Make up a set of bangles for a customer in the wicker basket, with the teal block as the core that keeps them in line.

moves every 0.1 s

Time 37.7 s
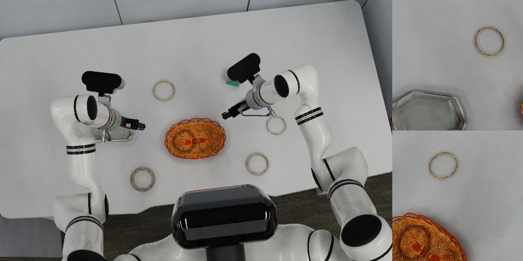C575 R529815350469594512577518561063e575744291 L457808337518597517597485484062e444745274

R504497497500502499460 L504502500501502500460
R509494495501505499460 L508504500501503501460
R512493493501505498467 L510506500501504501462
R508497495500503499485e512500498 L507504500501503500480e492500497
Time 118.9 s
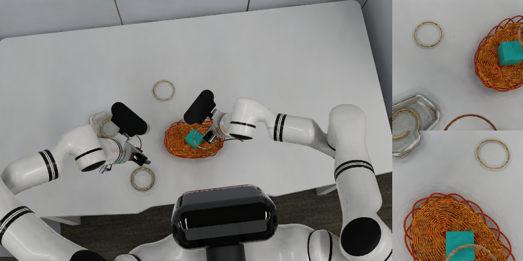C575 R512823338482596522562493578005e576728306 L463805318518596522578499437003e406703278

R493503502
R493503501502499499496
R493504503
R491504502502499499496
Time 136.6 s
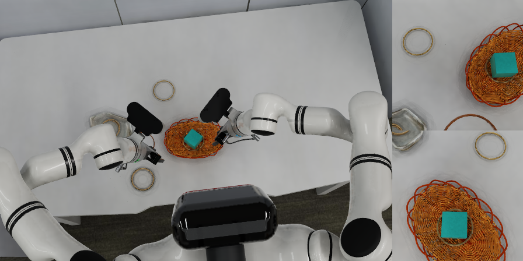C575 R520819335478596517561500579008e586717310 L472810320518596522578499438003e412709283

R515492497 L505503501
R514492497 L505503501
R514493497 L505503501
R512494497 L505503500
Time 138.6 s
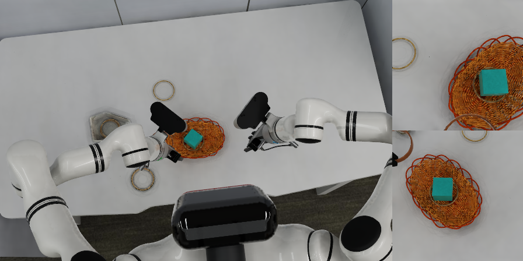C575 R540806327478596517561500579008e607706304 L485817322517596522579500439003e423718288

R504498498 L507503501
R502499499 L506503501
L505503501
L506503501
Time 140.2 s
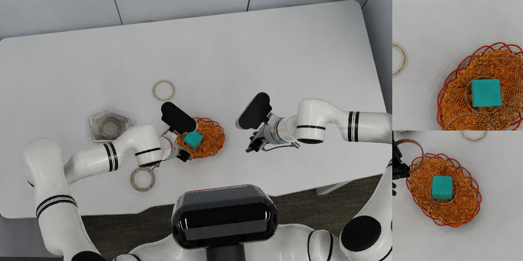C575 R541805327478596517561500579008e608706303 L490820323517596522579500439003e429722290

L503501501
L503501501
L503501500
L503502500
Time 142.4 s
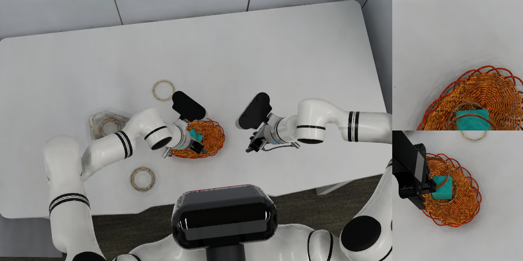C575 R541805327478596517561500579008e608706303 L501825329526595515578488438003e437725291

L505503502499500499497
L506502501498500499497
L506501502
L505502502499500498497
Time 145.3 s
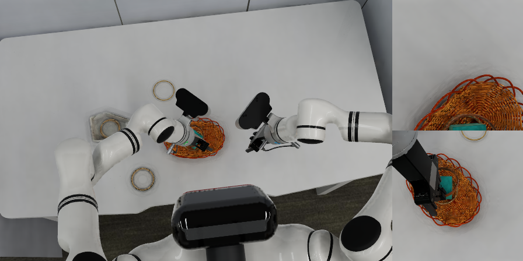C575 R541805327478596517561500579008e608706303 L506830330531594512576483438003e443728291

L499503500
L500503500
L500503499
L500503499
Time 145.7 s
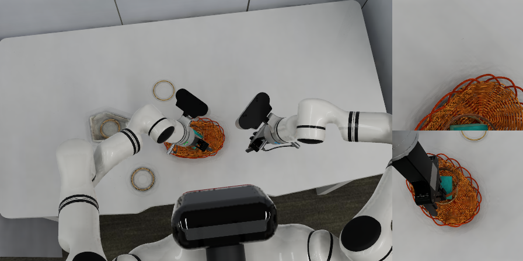C575 R541805327478596517561500579008e608706303 L506830331531594512576483438003e443729291

L500503499
L501502498
L501502498
L501502498
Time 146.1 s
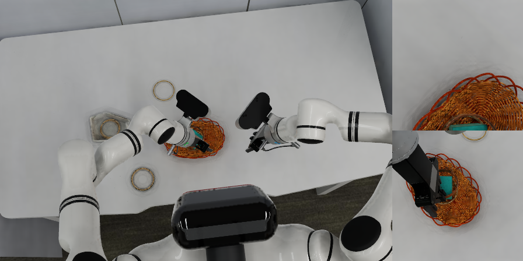C575 R541805327478596517561500579008e608706303 L506831330531594512576483438003e443729290

L502502498
L500503499
L500503500501500502497
L499503500502500504497
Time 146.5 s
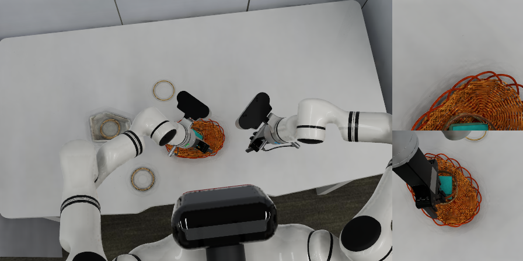C575 R541805327478596517561500579008e608706303 L506832330530595512577484439003e444729290

L501502499503501504497
L501502499503501503497
L501502500503501503497
L501502500503501503497
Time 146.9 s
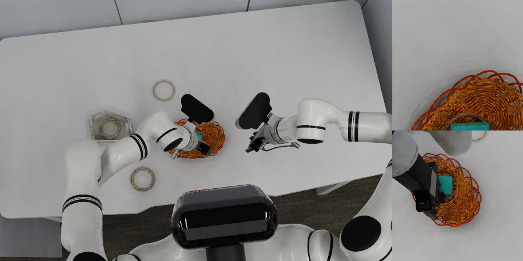C575 R541805327478596517561500579008e608706303 L506833330525595517578490438003e446729291

L502502500503501503497
L501502500503501504497
L501502499502501503497
L501502499501501502497
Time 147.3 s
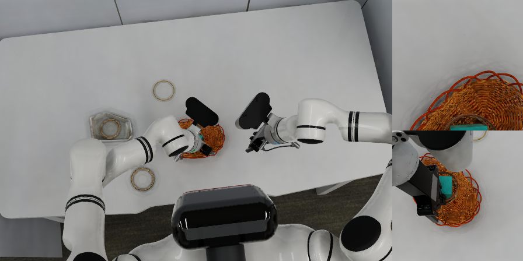C575 R541805327478596517561500579008e608706303 L507834330522596519578495437003e448730291

L499502500501500502497
L499502500502500502497
L499503500502501502497
L501503499501501502497e506498502
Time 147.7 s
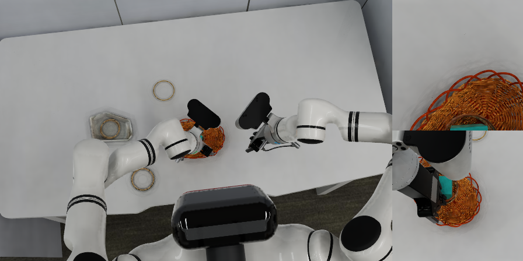C575 R541805327478596517561500579008e608706303 L506835330519596521578498437003e449730291

L500502499e505498502
hold
hold
hold
hold
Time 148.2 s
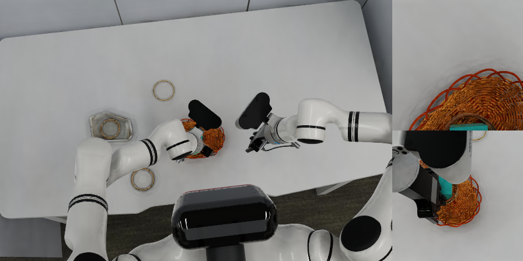C575 R541805327478596517561500579008e608706303 L506836330519596522578499437003e450730291

L501500500501500501514
L501499500500500501505
L501499499
hold
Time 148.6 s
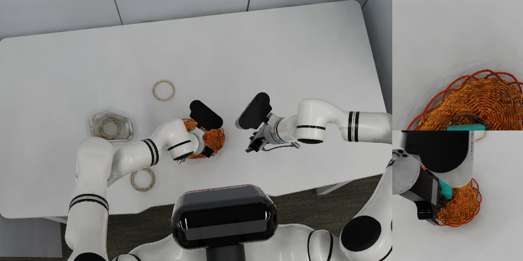C575 R541805327478596517561500579008e608706303 L507835329518596521577499437006e450729291

hold
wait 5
L501497500
L501493500
L501491500
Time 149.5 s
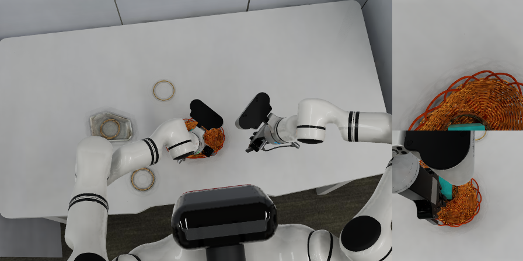C575 R541805327478596517561500579008e608706303 L507834329518596521578500437005e450728292

L499491500
L497488499
L495485499
L482480495501500500513
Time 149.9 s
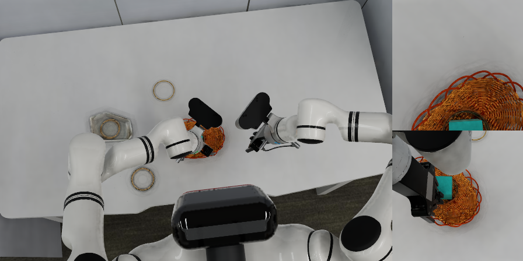C575 R541805327478596517561500579008e608706303 L506828328518596521578499437007e445725293

L470476491501500500513
L459476489500500501509
L457476488
L468483491e467491489
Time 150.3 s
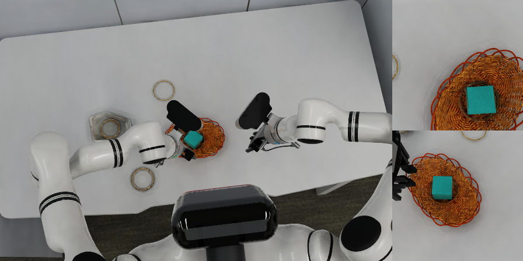C575 R541805327478596517561500579008e608706303 L494820324518596521577499437018e432719292

L479490495e479497491
L486493495
L490495496
L490498497
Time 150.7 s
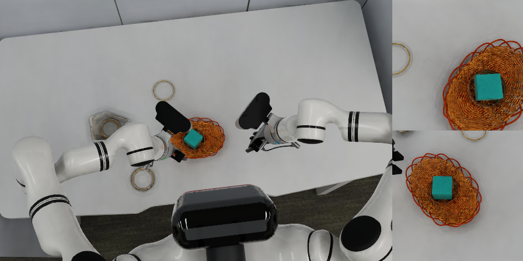C575 R541805327478596517561500579008e608706303 L487816322518596522578500437018e424718289

L488499495
L487499495
L487503495
L487506495
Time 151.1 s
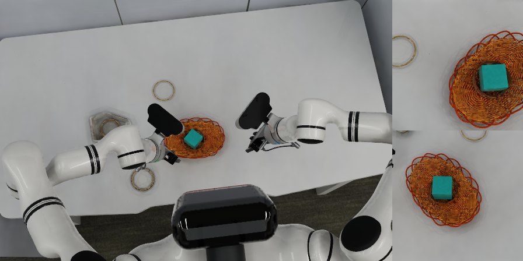C575 R541805327478596517561500579008e608706303 L482816321518596522578500437018e420717287

L487507494
L488507494
L489508495
L489509495
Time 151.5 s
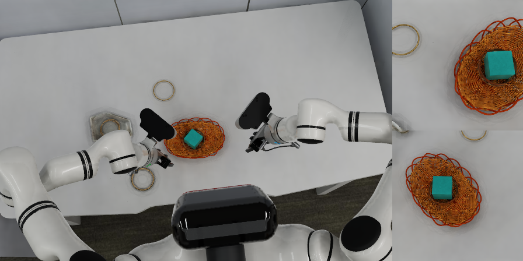C575 R541805327478596517561500579008e608706303 L477819319518596522578500437018e417718284

L489509495
L488509495
L489509495
L488509496e493507488
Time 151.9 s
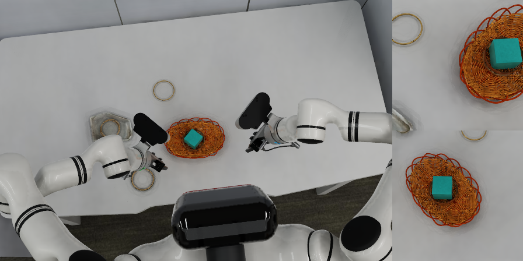C575 R541805327478596517561500579008e608706303 L473823317518596522578500437018e415719281

L488509495e492508487
L489509495
L489509495
L488509495
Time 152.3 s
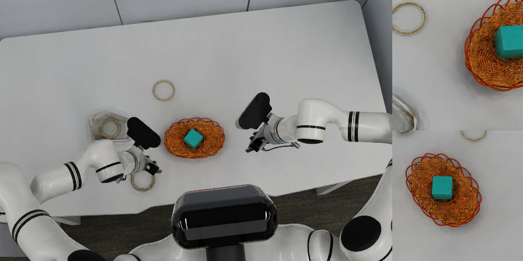C575 R541805327478596517561500579008e608706303 L469826316518596522578500437018e412721277

L488509495
L489509495
L489509495
L489509495
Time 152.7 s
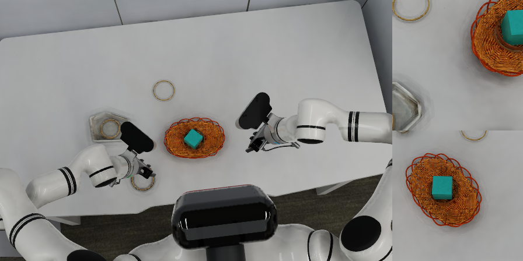C575 R541805327478596517561500579008e608706303 L464830314518596522578500437018e410722274

L493505497e497506490
L493505497e497506490
L494506496
L493507495
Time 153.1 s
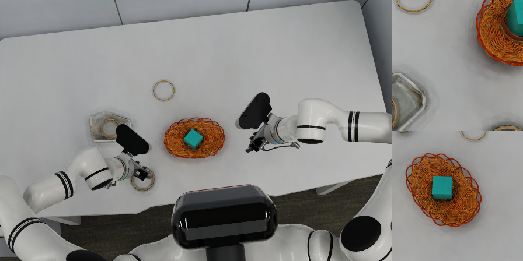C575 R541805327478596517561500579008e608706303 L461832313518596522578500437018e409723271

L494506497
L494505497
L495504497
L496505497
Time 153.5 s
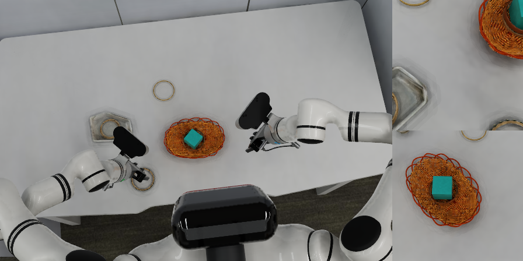C575 R541805327478596517561500579008e608706303 L460833312518596522578500437018e408723270

L495505498
L496504498
L497504497e499505493
L497504497e499505492
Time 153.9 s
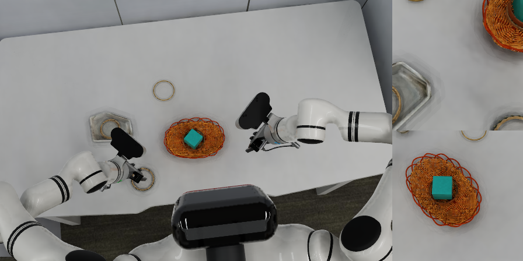C575 R541805327478596517561500579008e608706303 L458835312518596522578500437018e408724268

L498503497
L500503498
L500503499
L500503498
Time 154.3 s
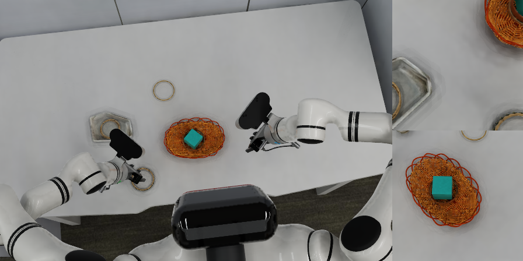C575 R541805327478596517561500579008e608706303 L457836312518596522578500437018e408725267

L500503498
L500503498
L500503499
L500503498
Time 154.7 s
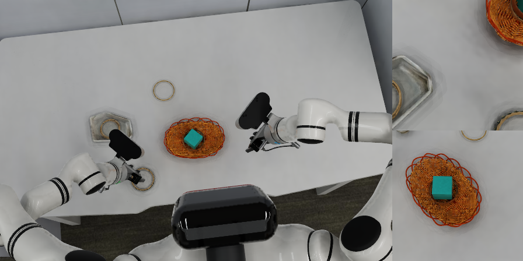C575 R541805327478596517561500579008e608706303 L456837312517596522578500437018e408725267

L500503498
L501502498
L501502498
L501503498
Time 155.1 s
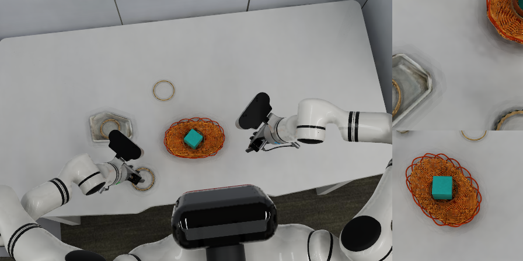C575 R541805327478596517561500579008e608706303 L456838311518596522578500437018e408726267

L501504498
L501504499
L501503499
L501502499
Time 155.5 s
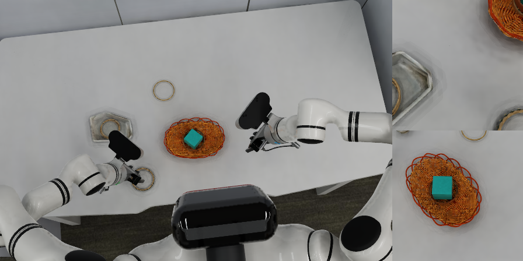C575 R541805327478596517561500579008e608706303 L456839311517596522578500437018e408726267

L502501498e500504496
L502500498e500504496
L501501498
L502500499
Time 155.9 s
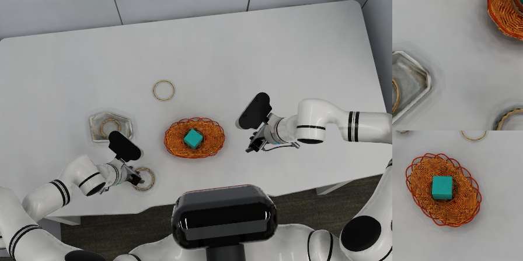C575 R541805327478596517561500579008e608706303 L456839311517596522578500437018e408727266

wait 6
L500502499
L500503499
L500504500
L499503500
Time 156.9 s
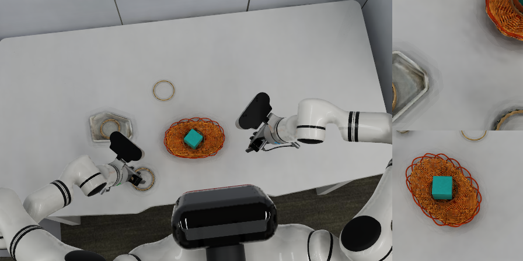C575 R541805327478596517561500579008e608706303 L456840311518596522578500437018e409728266

L500503500
L499503500
L500503500
L500503500
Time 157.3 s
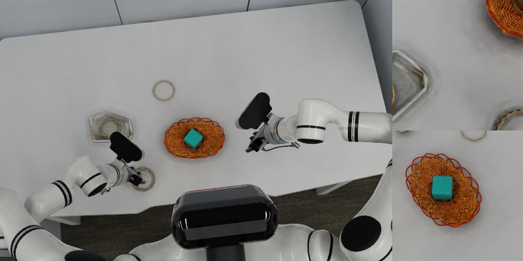C575 R541805327478596517561500579008e608706303 L457841311518596522578500437018e409728266

L500503499
L499503499
L499503499
L500503500
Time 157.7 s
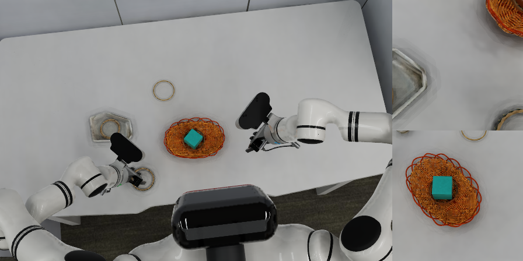C575 R541805327478596517561500579008e608706303 L457842311518596522578500437018e410729266

L500502500
L500502500500500500491
L499503500500500500491
L499503500500500500484
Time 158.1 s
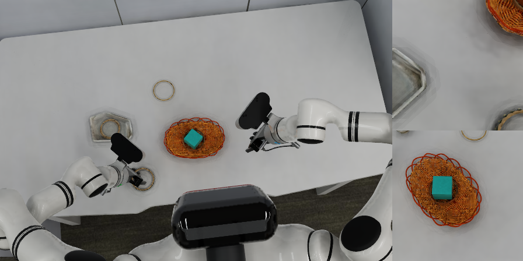C575 R541805327478596517561500579008e608706303 L457842311518596522578500437008e410729266

L499502500500500500489
L500501500500500500495
L500501500500500500495
L500501499500500500495
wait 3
L499496499
L499492499
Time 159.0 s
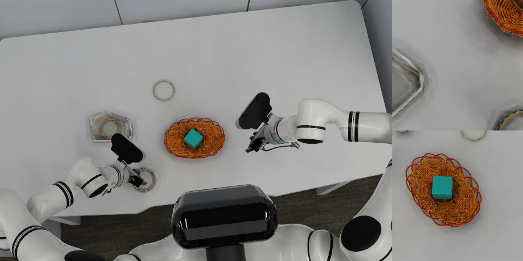C575 R541805327478596517561500579008e608706303 L457842310518596522577499437005e410729266

L506484506
L513477513
L527472522
L533471526
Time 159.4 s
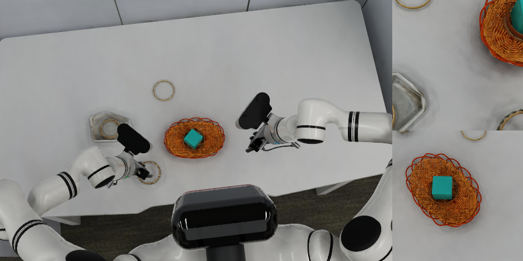C575 R541805327478596517561500579008e608706303 L462834314517596521578500438005e411727270

L537471527
L535473525
L528479520e518500518
L524482517e516501514
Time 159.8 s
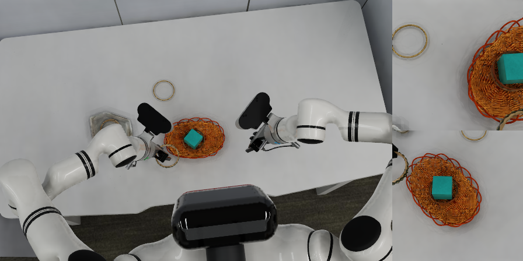C575 R541805327478596517561500579008e608706303 L476824324518596522578500437005e418725280

L515489509
L512492508
L504496504
L502498502
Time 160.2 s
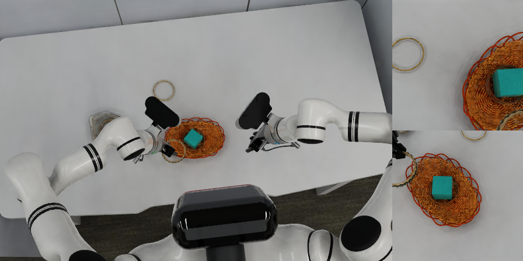C575 R541805327478596517561500579008e608706303 L480821327518596522578500437005e422725283

hold
hold
L504501505501500501495
L508503508502500502495
L509503507
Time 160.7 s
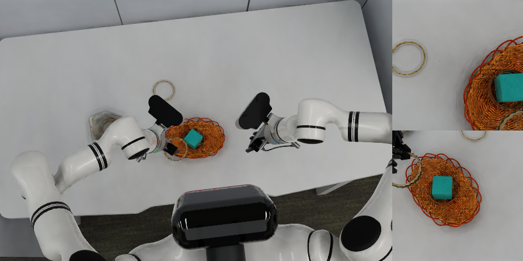C575 R541805327478596517561500579008e608706303 L482821329517596523578502437005e425726284

L509503507501500501495
L509504509502500502495
L510503508
L510503508502500502495
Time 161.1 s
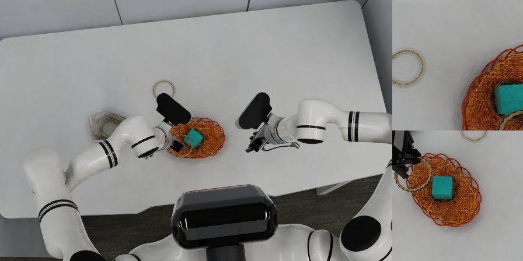C575 R541805327478596517561500579008e608706303 L486823332515596525578505437005e429727286

L509503509
L510503508501501502495
L506502505
L507502504501500501495
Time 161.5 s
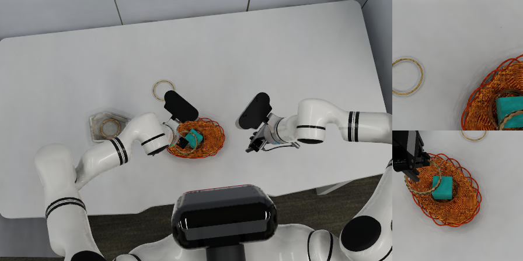C575 R541805327478596517561500579008e608706303 L489824334513596526578507437005e434728288

L506503505501500502495
L507503506
L506502506502500501495
L505501505
